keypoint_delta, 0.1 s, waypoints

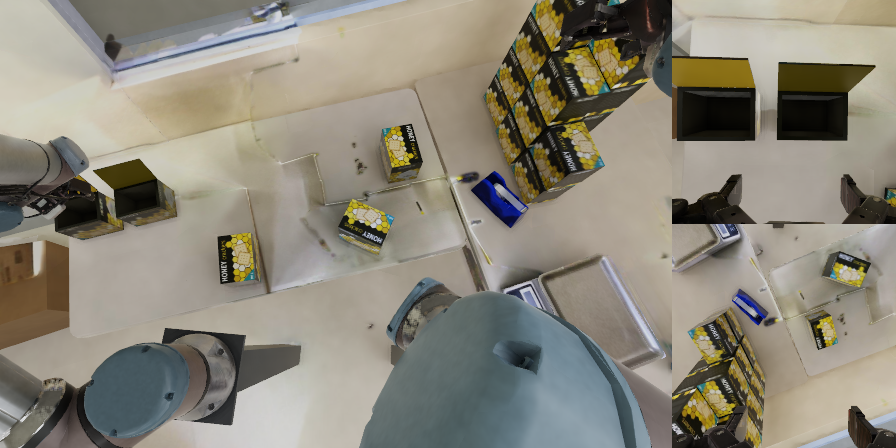R 372 468 421, -1 93 38, -98 -8 16, 88. L -717 897 349, 7 100 6, 97 -8 24, 88. Camera 1192, -3 95 30, 100 3 0

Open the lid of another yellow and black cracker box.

R477599570499505487501503495 L500500500496501500505499501
